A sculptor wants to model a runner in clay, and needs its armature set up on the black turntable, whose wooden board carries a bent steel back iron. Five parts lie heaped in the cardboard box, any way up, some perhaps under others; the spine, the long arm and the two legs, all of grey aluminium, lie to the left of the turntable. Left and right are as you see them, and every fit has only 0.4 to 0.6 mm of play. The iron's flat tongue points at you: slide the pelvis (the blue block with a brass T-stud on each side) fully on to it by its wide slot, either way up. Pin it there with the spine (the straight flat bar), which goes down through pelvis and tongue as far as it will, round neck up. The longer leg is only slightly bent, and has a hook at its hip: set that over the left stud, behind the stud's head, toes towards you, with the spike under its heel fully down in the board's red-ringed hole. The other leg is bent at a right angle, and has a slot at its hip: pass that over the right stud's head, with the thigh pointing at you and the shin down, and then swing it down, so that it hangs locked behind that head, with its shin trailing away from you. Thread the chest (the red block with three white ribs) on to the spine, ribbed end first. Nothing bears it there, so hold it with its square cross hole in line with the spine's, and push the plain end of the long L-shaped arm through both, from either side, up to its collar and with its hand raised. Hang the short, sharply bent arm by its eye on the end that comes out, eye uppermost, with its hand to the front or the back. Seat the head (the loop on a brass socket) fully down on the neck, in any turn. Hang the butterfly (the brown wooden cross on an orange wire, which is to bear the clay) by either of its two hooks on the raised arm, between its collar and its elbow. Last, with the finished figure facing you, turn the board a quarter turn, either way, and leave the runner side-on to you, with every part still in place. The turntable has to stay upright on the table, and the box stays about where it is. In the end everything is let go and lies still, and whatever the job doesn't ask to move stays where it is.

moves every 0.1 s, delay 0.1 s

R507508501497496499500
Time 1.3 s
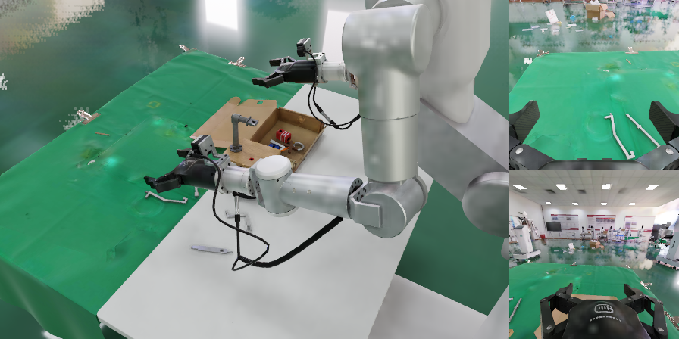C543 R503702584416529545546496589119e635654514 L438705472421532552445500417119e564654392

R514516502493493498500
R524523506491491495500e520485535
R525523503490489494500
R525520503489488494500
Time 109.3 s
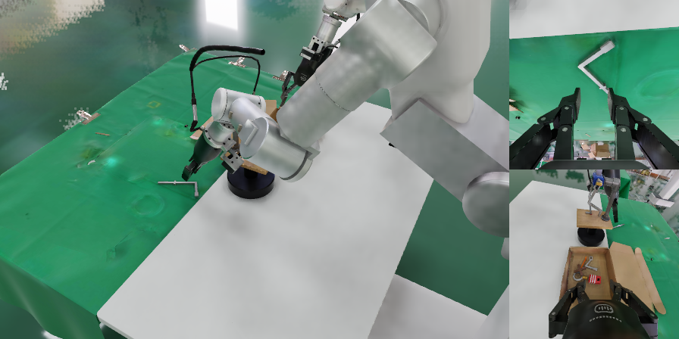C543 R535731570465588468418487555065e618628567 L452743509458586529556500583035e511645422

R498511501502507488500
R498512501502507489500
R498507499501504493500
R497505498
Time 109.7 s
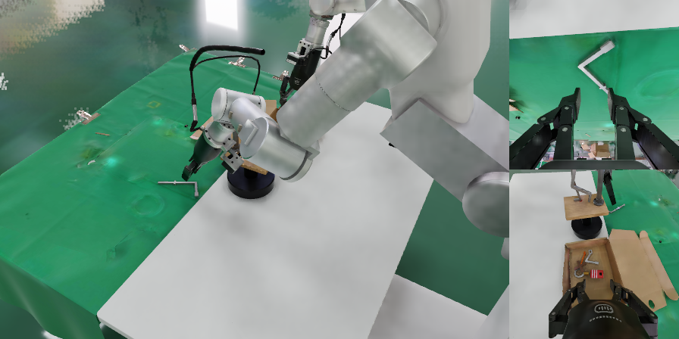C543 R534735571475593473422497562065e611628568 L452743509458586529556500583035e511645422

R499508499
R499509498
R500509498500501498500
R501509499
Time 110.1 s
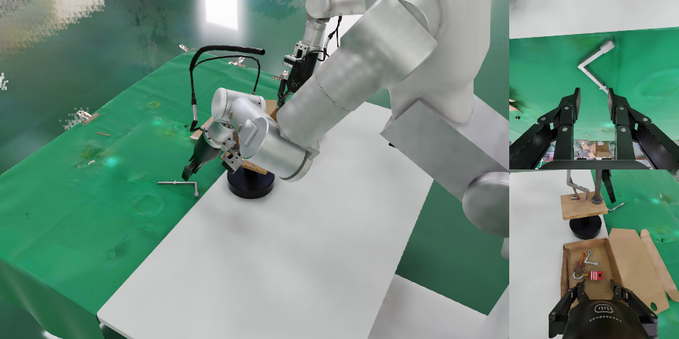C543 R533737570476593473422498563065e608629567 L452743509458586529556500583035e511645422

R499508499
R499506500
R500503500
R500502500
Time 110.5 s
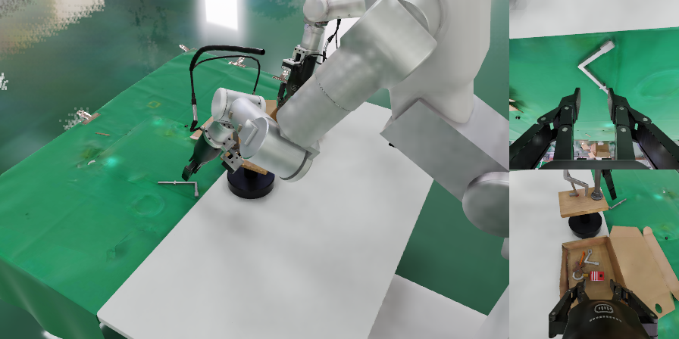C543 R533740569477593473423499563065e606630566 L452743509458586529556500583035e511645422

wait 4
R499511498
R497521495
R497525491500501499500
R497524492
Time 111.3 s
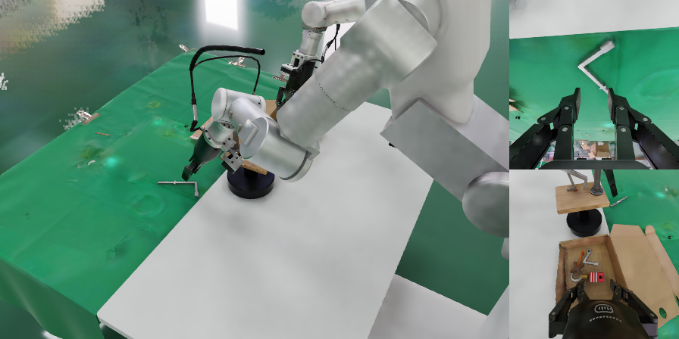C543 R532745568477594474423498563065e604632565 L452743509458586529556500583035e511645422

R497519494
R498515496
R499509498
R499505498
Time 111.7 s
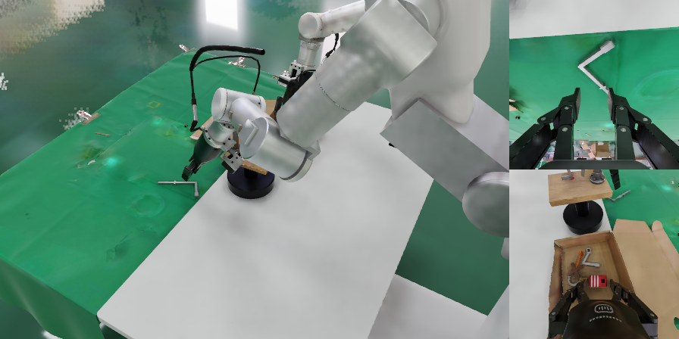C543 R530752566477594474423499564065e600635562 L452743509458586529556500583035e511645422

R500502500500500500469
R500501500500500500469
R500501500500500500478
R499500500500500500488
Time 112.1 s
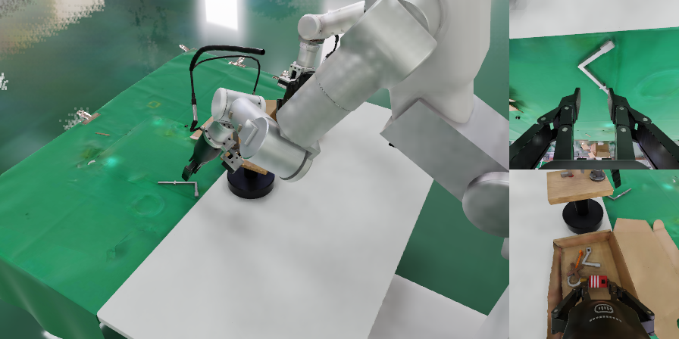C543 R530753566477594474423499564048e600636562 L452743509458586529556500583035e511645422

R499500500500500500488
R499500500500500500488
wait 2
R500491500
R500482500
R500473500
R500468500
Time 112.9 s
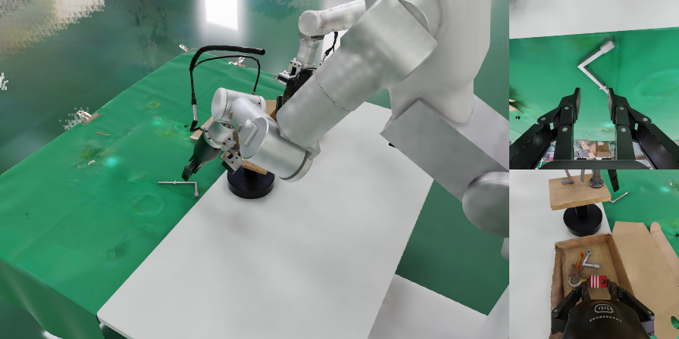C543 R530748566477594474423499564048e602634563 L452743509458586529556500583035e511645422

R499479500
R498492501
hold
hold
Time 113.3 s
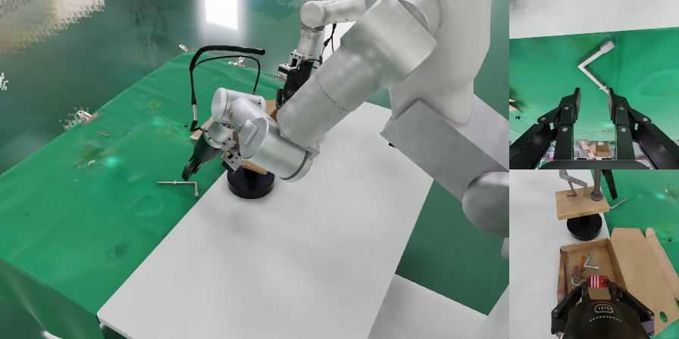C543 R530742566477594474423499564048e605631566 L452743509458586529556500583035e511645422

hold
R507494489499498500490
R514488478499496500490
R519488470499496500490
R520489468499496500490
R518491472499496500490
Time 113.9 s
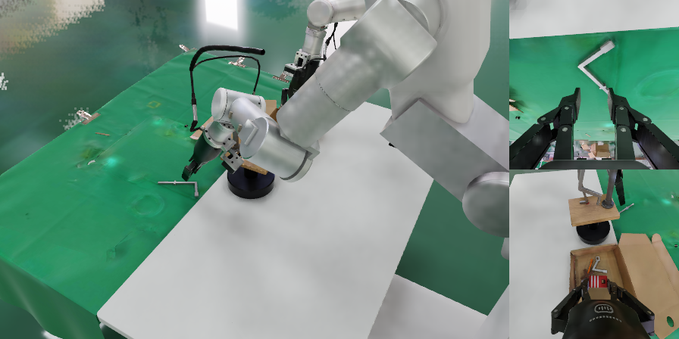C543 R535737557478593472421500561048e612630567 L452743509458586529556500583035e511645422

R519492473499496500490
R521492471499497500490
R523493469499497499490
R524497469500497499490
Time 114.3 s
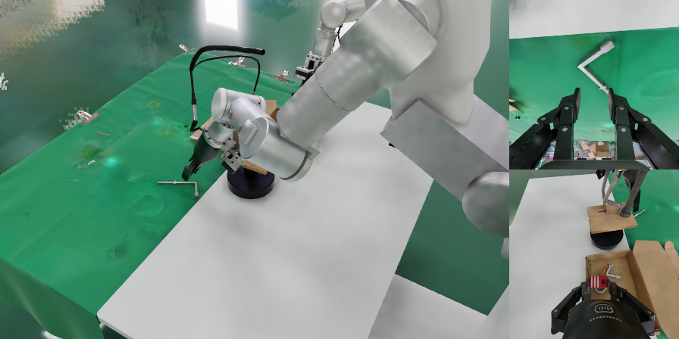C543 R543734546480593470418501558048e621627567 L452743509458586529556500583035e511645422

R525501470500497499490
R528503469499496499490
R525510472500496500490
R524518475500496501490
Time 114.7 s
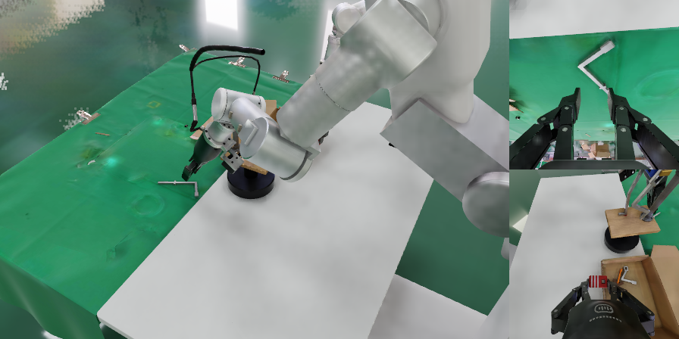C543 R552734536482594470416501554048e627625566 L452743509458586529556500583035e511645422

R521518476499496501490
R516522484
R509523489500499501490
R507522492
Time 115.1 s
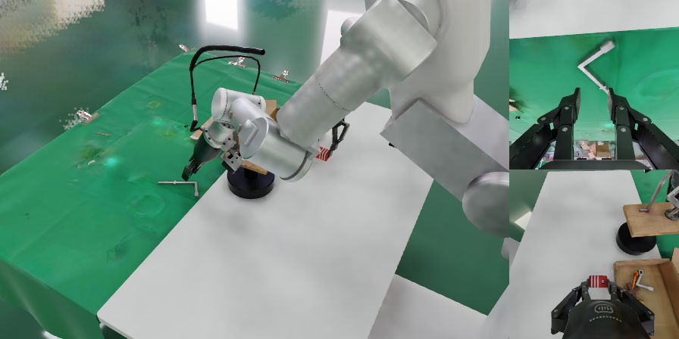C543 R558742529481593469414499551048e631626564 L452743509458586529556500583035e511645422

R506514494
R503512497
R501512499
R501512499
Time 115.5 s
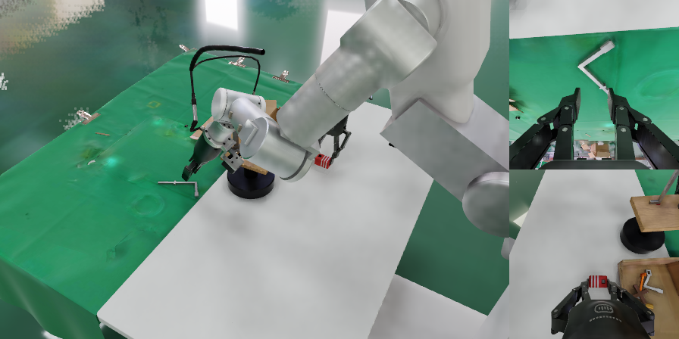C543 R560748527481593469414499551048e631629562 L452743509458586529556500583035e511645422

R501510499500500501490
R501508499
R502508499
R500508499
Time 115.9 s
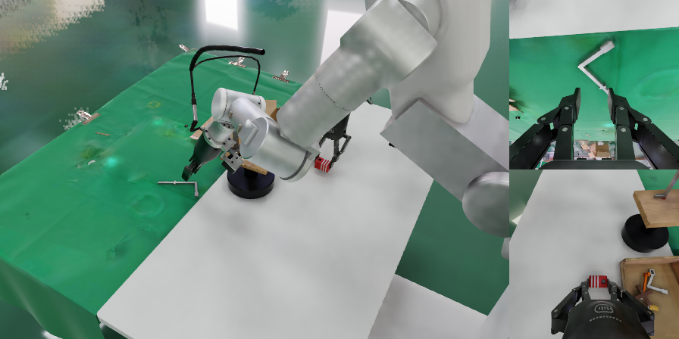C543 R560751527480593469414498550048e631631561 L452743509458586529556500583035e511645422

R500508499
R501506499
R501503499
hold
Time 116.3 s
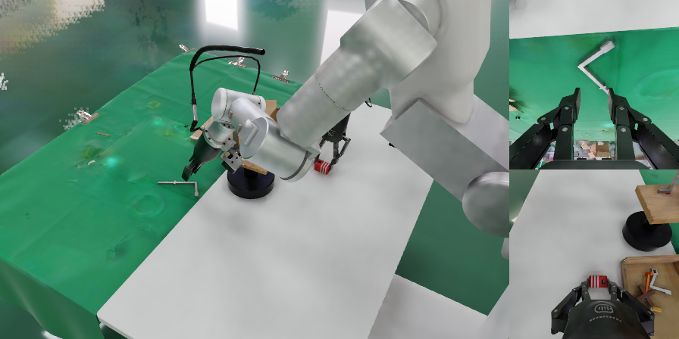C543 R560754527480593470414498550048e630632560 L452743509458586529556500583035e511645422

hold
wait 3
R500500500500500500515
R500500500500500500515
R503486505500501499512
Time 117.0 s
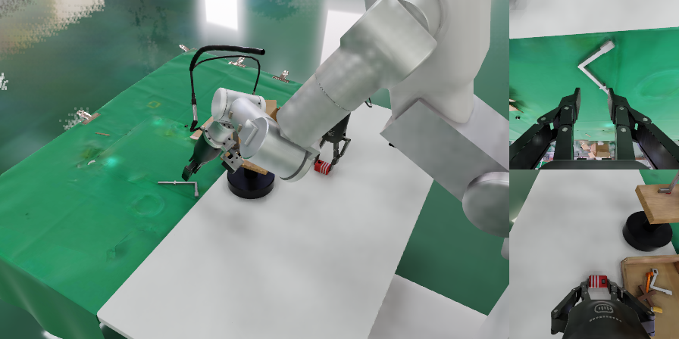C543 R560754527480593469414498550053e631631561 L452743509458586529556500583035e511645422

R506471509
R503468512499507497488
R500472510498513494488
R497478506498515492491
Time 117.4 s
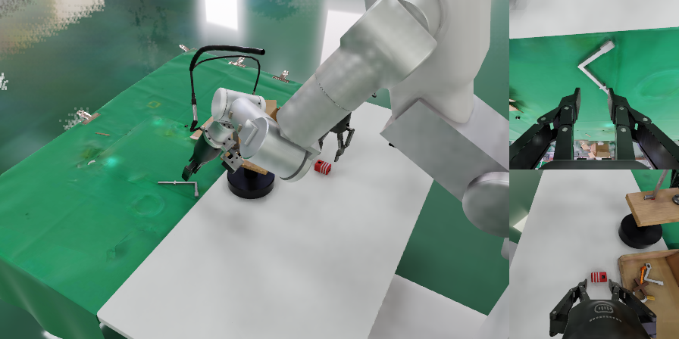C543 R563744529483593469420505560051e633626563 L452743509458586529556500583035e511645422

R495483505498516492500
R492486502499516492500
R492488501499516492500
R491489499499515492500
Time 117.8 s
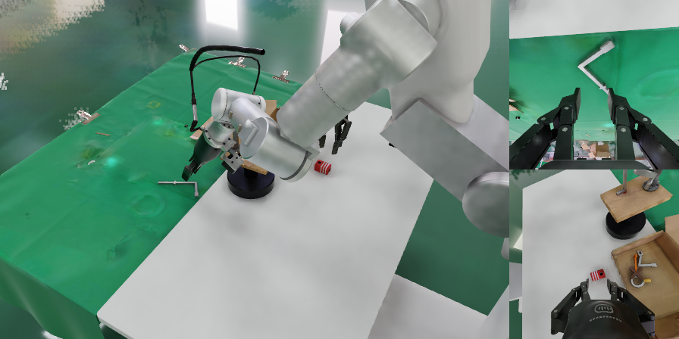C543 R562739530487595470436516576049e631626564 L452743509458586529556500583035e511645422

R492491500499516492500
R490493499500516492500
R491494500501516491500
R491494499501516491500
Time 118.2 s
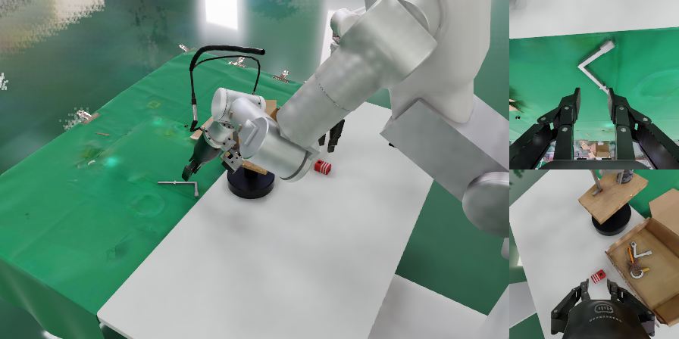C543 R561736528493595471459524588049e625630564 L452743509458586529556500583035e511645422

R493495500501516491500
R494496500502515490500
R494497501502515490500
R494498500503515490500
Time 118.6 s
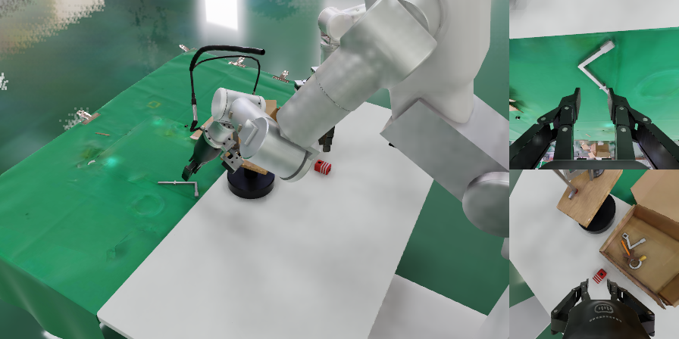C543 R559734527501596473485527595049e618634562 L452743509458586529556500583035e511645422

R496499501503515489500
R496499499503515489500
R496499501504515490500e473497503
R497500501505515490500e472494505
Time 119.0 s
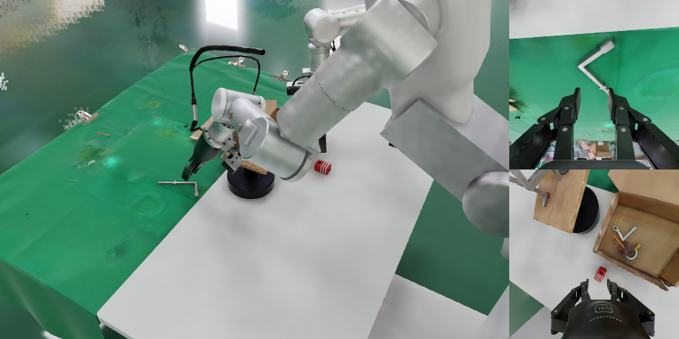C543 R558734526511596475512523596049e608638560 L452743509458586529556500583035e511645422

R498501504506514489500
R499501502506514489500
R499502501507514490500
R500503501507513491500e474493500
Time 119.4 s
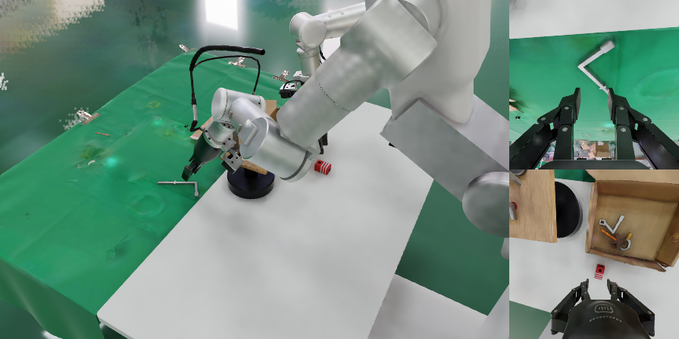C543 R558735526521596479536512593049e598637560 L452743509458586529556500583035e511645422

R500504500506512491500e474490502
R500506506505506495500
R500507502502502498500
R502507501
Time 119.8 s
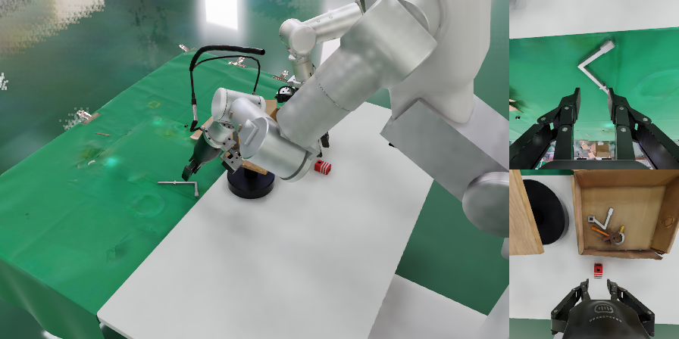C543 R558737525528594482549502587049e590636559 L452743509458586529556500583035e511645422

R502507499501502499500
R502507500e497498501
R502507500e497498501
R501504503501501499500
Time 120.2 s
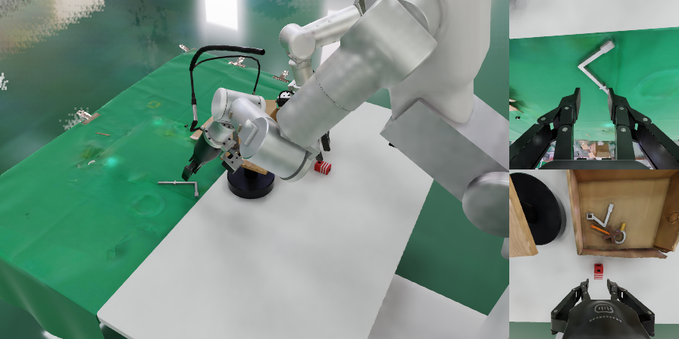C543 R559740524529594482550501587049e589637558 L452743509458586529556500583035e511645422

R500501503
hold
R499499502
R500499502
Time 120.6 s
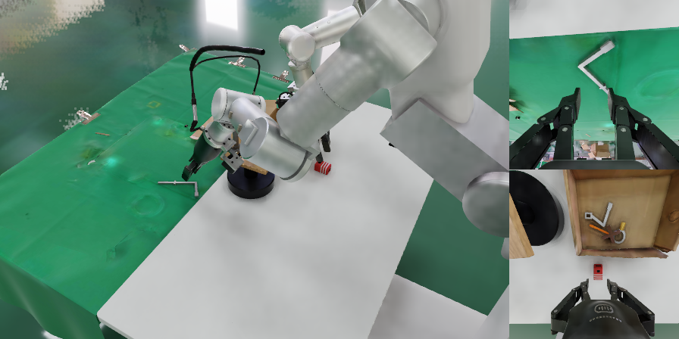C543 R559741524529594482551500586049e589637558 L452743509458586529556500583035e511645422

R500499502
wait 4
R503510499
R506521498
R510525494
R510524493
R508520494
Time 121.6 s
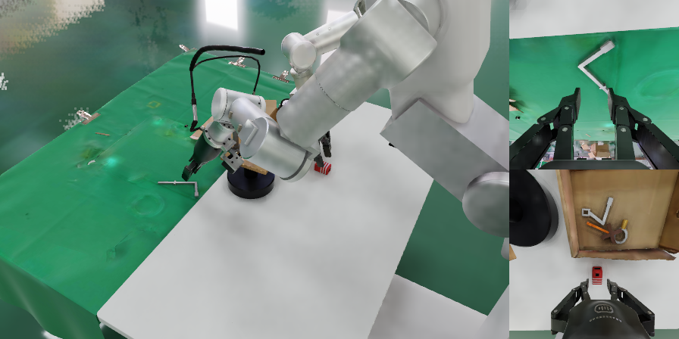C543 R561748524529594483551500586049e590639557 L452743509458586529556500583035e511645422

R507516495
R504510497e505509491
R503506497e505509492
R502503495499501500467
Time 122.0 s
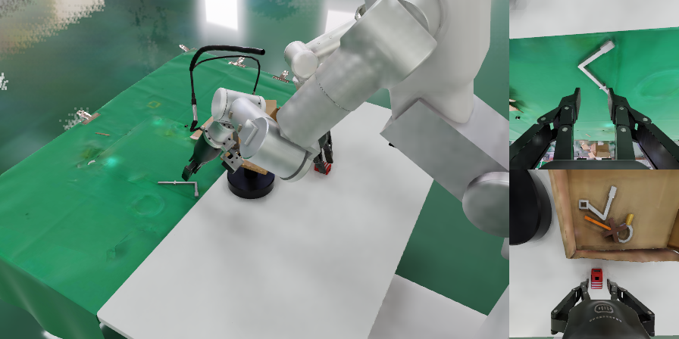C543 R563753523529594483550500586049e591641554 L452743509458586529556500583035e511645422

R501502497499500500467
R500501498500500500476
R500500499500500500487
R500500498500500500487
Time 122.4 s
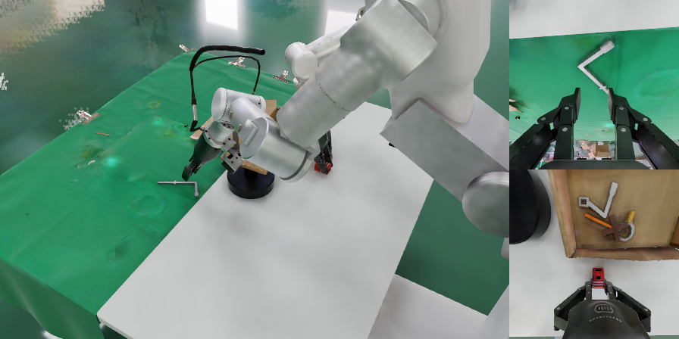C543 R563753523529594483551500586030e592642553 L452743509458586529556500583035e511645422

R500501498500500500487
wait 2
R500491499
R500482499
R499473501
R498468501
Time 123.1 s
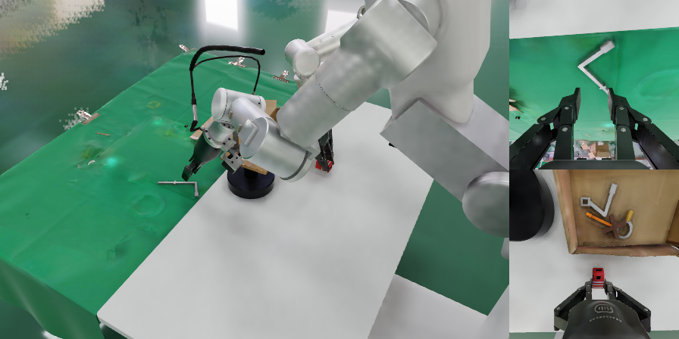C543 R564749522530594483551500586030e592641554 L452743509458586529556500583035e511645422

R498479501
R497493501
hold
hold
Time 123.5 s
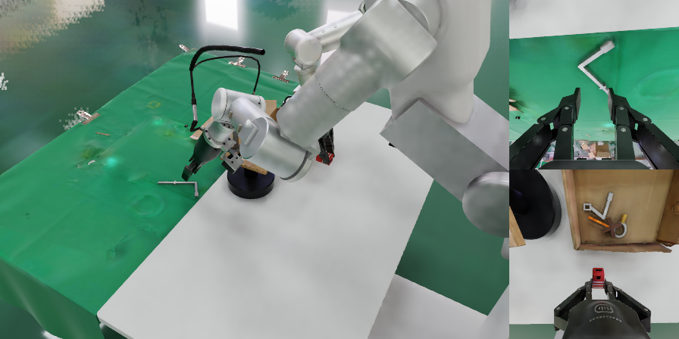C543 R563742522529594483551500586030e593639557 L452743509458586529556500583035e511645422

L496509503
L492516506
L495513505
L495511504
L495512505
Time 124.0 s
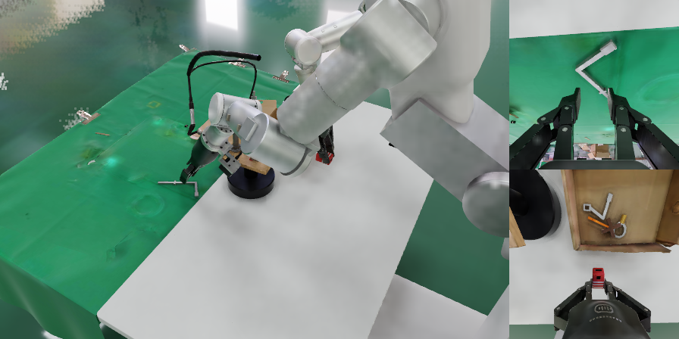C543 R563742522529594483551500586030e593639557 L450747510458586529556500583035e511645426

L495512504
L497507502
L498506502
L498506504
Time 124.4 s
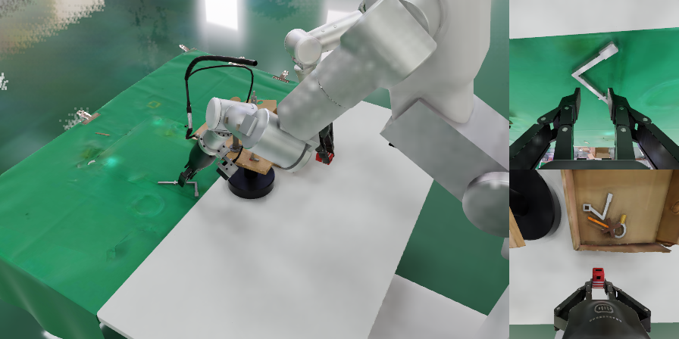C543 R563742522529594483551500586030e593639557 L448751511458586528556500583035e512645429

L498507504
L498504503
L499504503
L499504503
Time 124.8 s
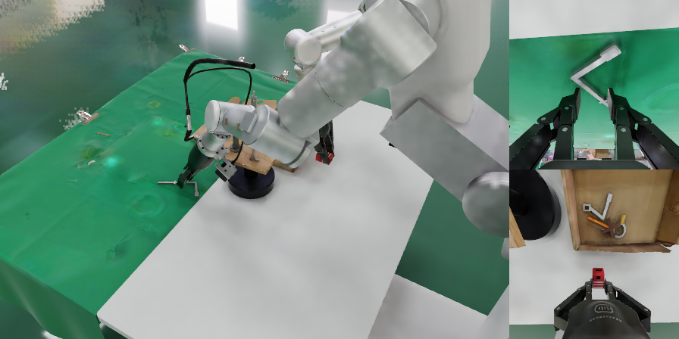C543 R563742522529594483551500586030e593639557 L447753512458586528556500583035e512645432

L499504503
L499503502
L500501502499500500466
L501500502499500500465
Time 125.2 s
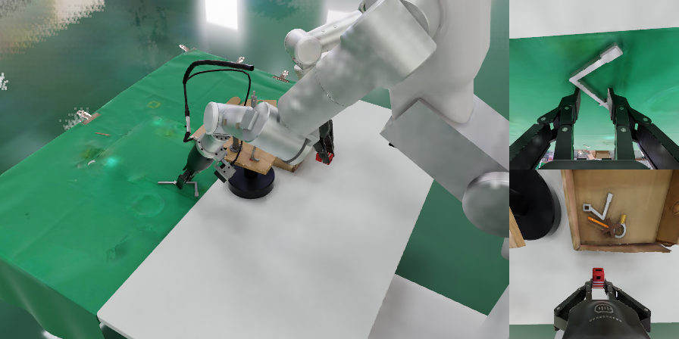C543 R563742522529594483551500586030e593639557 L446755512458586528556500583030e512645434

L501501501500500500476
L501502499500500499494
L501501500500500500495
L500500499500500500495
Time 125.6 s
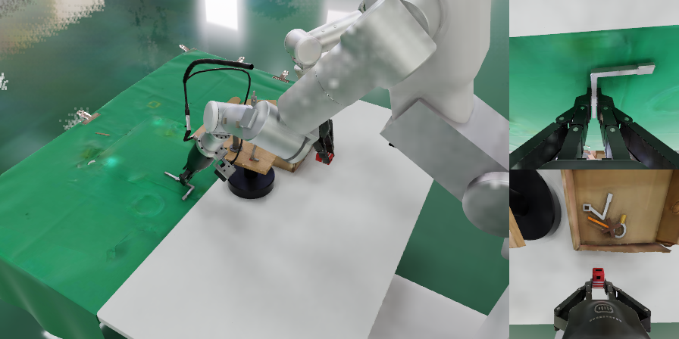C543 R563742522529594483551500586030e593639557 L446755513458586528556500583007e512644435

L502501500
hold
hold
hold
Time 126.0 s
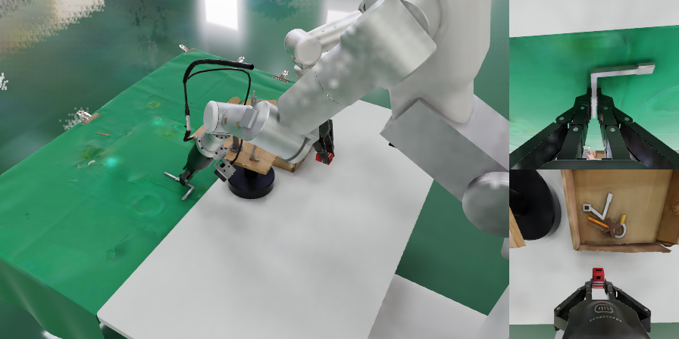C543 R563742522529594483551500586030e593639557 L446755513458586528556500583007e512644434

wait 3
R495494501497497504490 L500485500
R490488501494495507490 L500470500
R492492503496497506490 L498475503
R488488503495495508490 L498471503499503505495
R484480502493492511490e513482518 L498463497496506509495
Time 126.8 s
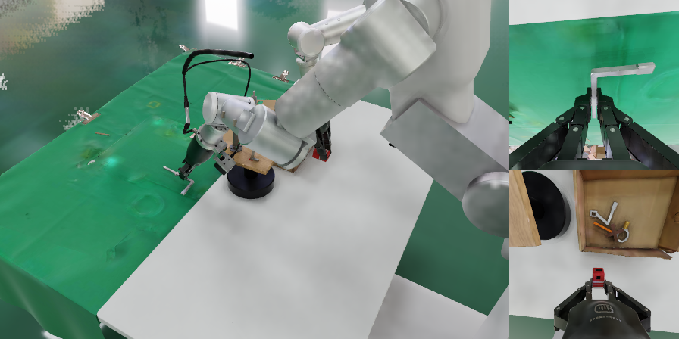C543 R560739522523595478545509589030e597637560 L446747512458586527557502582007e510644429

R479474505492491514490e516477521 L499461497496509513495
R477472507493490515490 L499467495496510515495
R476470505494490515490 L501474489495510515495
R475468503494490515490 L500475487495510516495
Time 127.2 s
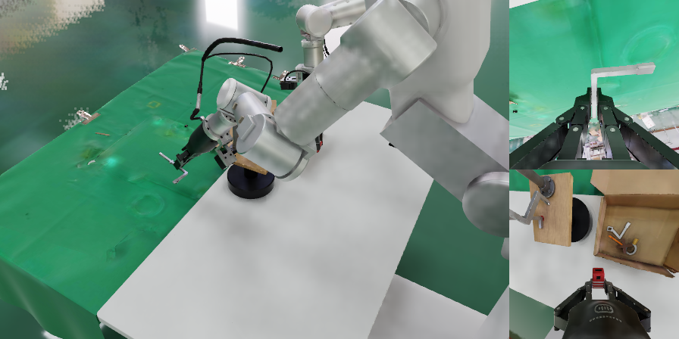C543 R552728523509595469529527592030e603630567 L445733509444579527564519575007e510644421

R475466503494490516490 L501476484495509516495
R475466504495490516490 L504477482496509516495
R476465502495490516490 L506478480496509516495e517507469
R476464500495490516490 L509480477495509515495e521507468
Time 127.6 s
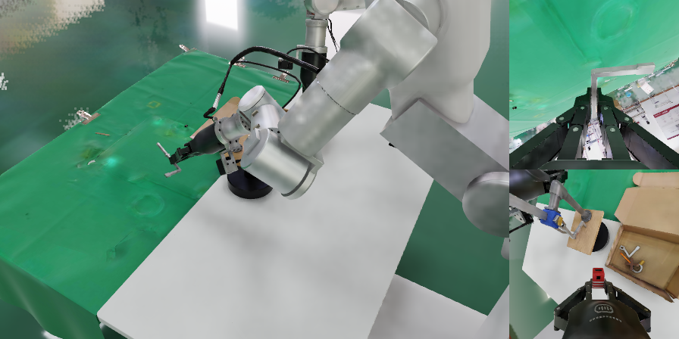C543 R543715523493592460507540591030e609624570 L444722502430564531565540564007e512645410

R476464501496490516490 L512480475495508514495
R475464500497490516490 L511479473495508515495
R476464499497491517490 L515480474495509515495
R476463497496491517490 L518481472494509515495e523496463
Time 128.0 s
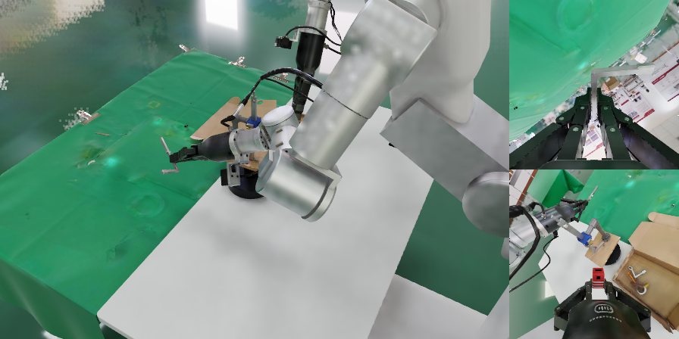C543 R533700523479585452483545588030e613620572 L447712492420549536560560553007e519645396

R478464497497490516490 L521480473494510515495e525494463
R478465496497491516490 L522481472494510513495
R477465496497491516490 L523480475494510513495
R478467496496491516490 L525478479494510514495e516485470
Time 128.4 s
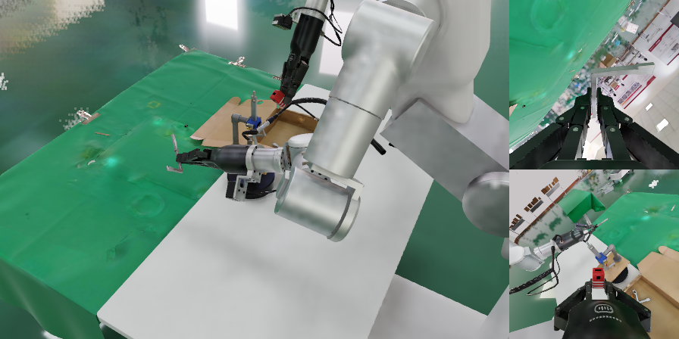C543 R524685520468576444460543581030e615618573 L455702482417533544551576539007e526641382

R479467494496491517490 L528480483494511513495e517484471
R479469494496492516490 L527481483494512512495
R480472492496492516490 L528480487494513513495
R481473492496492516490 L530480491494513513495e508482480
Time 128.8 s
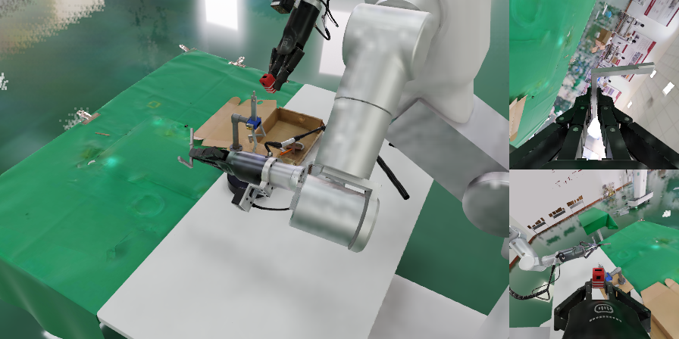C543 R514670517458562434437533571030e614620572 L467691475421518558538590523007e531634371

R483477492496492516490 L532483495494513512495e510484483
R483481492496491516490 L531483496495512512495
R485487492496491515490 L531484500496512512495
R486490492496491515490 L532486503496513512495
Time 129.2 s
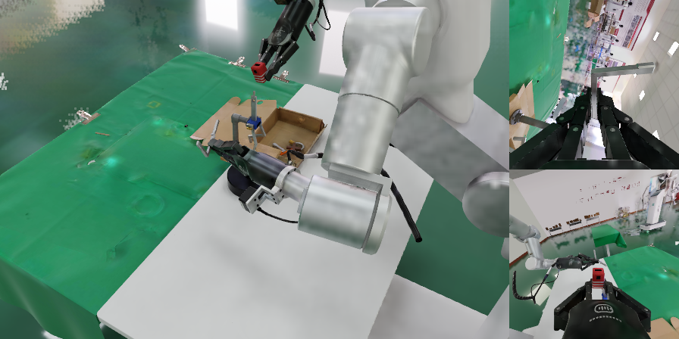C543 R507662513454548425422519559030e610624570 L481683475431509572524597511007e533628365

R492496495497495508490 L519493502497508507495
R495500496498495508490 L517495503497507508495e509498495
R495501496499493511490 L522491508497509511495e511500496
R496502497499495507490e492501499 L514497503498505507495
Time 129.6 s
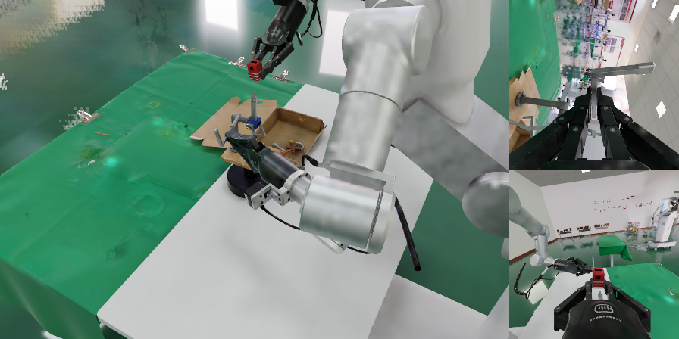C543 R504660511455540420415509552030e606628568 L490680476439504580513599505007e533626363

R497504498499496506490e494499500 L510498506498503506495
R498507500501496507490 L510496510498503508495
R499508499500496506490 L510497511499504507495
R500504499500498503490 L504498506500502504495
